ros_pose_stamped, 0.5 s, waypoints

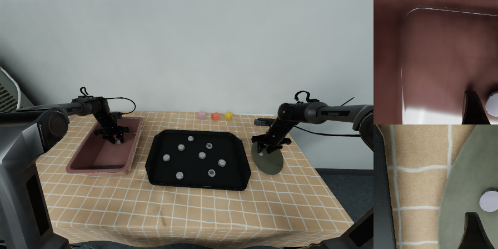R 354 -332 45, 6 -1 -100, -9 -100 0, 35. L 438 346 19, 5 1 -100, 11 -99 0, 35. Camera -2 13 534, 73 -1 -68, -1 -100 0
right_pose: {position: {x: 0.3543, y: -0.3316, z: 0.0446}, orientation: {x: 0.999, y: -0.045, z: 0.029, w: 0.003}}
right_gripper: {position: 0.0350}
left_pose: {position: {x: 0.4382, y: 0.3461, z: 0.0186}, orientation: {x: -0.998, y: -0.054, z: -0.027, w: 0.001}}
left_gripper: {position: 0.0352}

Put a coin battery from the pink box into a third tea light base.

right_pose: {position: {x: 0.3552, y: -0.3317, z: 0.0453}, orientation: {x: 0.999, y: -0.038, z: 0.032, w: 0.001}}
right_gripper: {position: 0.0352}
left_pose: {position: {x: 0.4387, y: 0.3430, z: 0.0242}, orientation: {x: -0.999, y: -0.049, z: -0.025, w: 0.002}}
left_gripper: {position: 0.0127}
